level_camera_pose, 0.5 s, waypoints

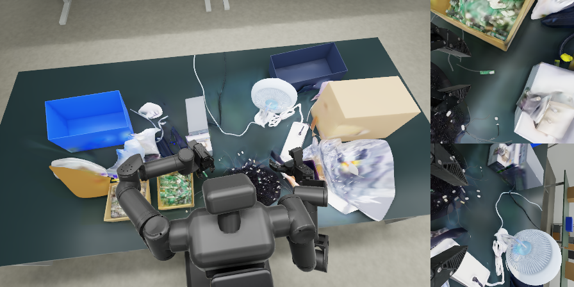R 302 1135 512, -33 59 74, 92 2 40, 108. L -77 1282 464, 4 100 -7, 84 0 55, 60. Camera 1351, -2 89 45, 100 2 0
R575784378467559574592502540108 L481820366504600493584500555060

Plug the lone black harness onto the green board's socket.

L483815365505600493584500554060
